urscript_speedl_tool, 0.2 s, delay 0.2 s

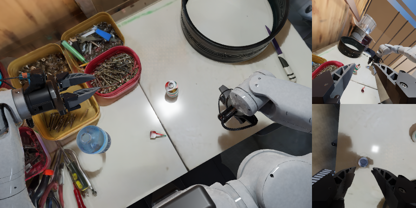R 253 923 193, 3 100 2, -63 0 78, 47. L -163 704 214, 91 22 36, 42 -53 -74, 49. Camera 994, 0 97 22, 100 0 0

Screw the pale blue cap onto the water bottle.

speedl(in_tool([0.000, 0.007, 0.077, -0.02, -0.01, 0.01]), a=5) # right
rq_move(120) # right
speedl(in_tool([0.000, 0.000, 0.000, 0.00, 0.00, 0.00]), a=5) # left
rq_move(99) # left
